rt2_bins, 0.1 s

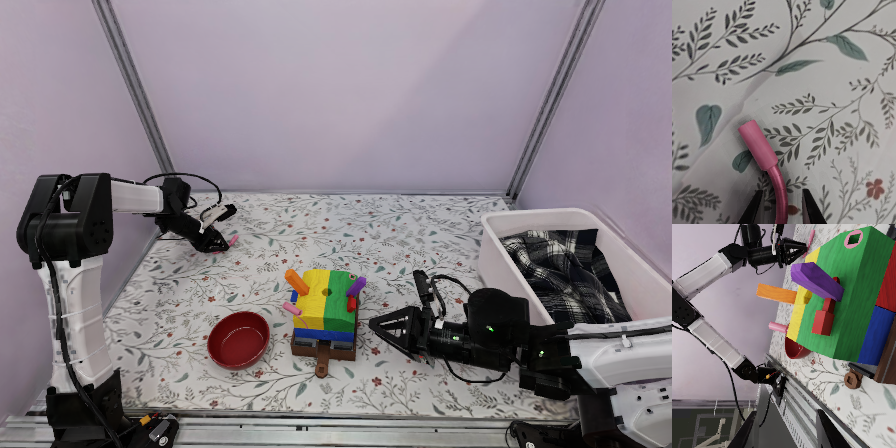R 129 -57 166, 35 90 -26, 23 -35 -91, 39. L 479 347 22, 32 -47 -83, -75 -66 8, 26. Camera -172 9 649, 77 2 -64, 2 -100 -1

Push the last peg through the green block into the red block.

0 128 128 128 128 128 128 147 128 128 128 128 128 128 186
